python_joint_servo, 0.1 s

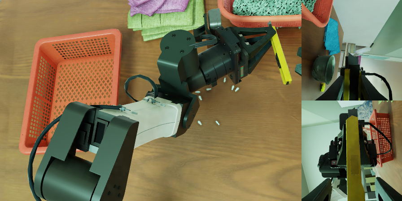R joints 9 109 41 72 -67 100, 366 -39 185, 25 97 2, -11 5 -99, 46. L joints -17 104 45 51 39 -88, 418 23 180, 57 -82 -11, 11 -6 99, 17. Camera -1 -2 852, 38 30 -88, 14 -95 -27
right.servo_j([0.157, 1.908, 0.714, 1.252, -1.175, 1.746])
right.gripper.move(0.046)
left.servo_j([-0.291, 1.818, 0.785, 0.891, 0.686, -1.536])
left.gripper.move(0.017)

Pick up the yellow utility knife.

right.servo_j([0.153, 1.905, 0.709, 1.246, -1.163, 1.740])
right.gripper.move(0.045)
left.servo_j([-0.290, 1.803, 0.784, 0.884, 0.715, -1.542])
left.gripper.move(0.000)
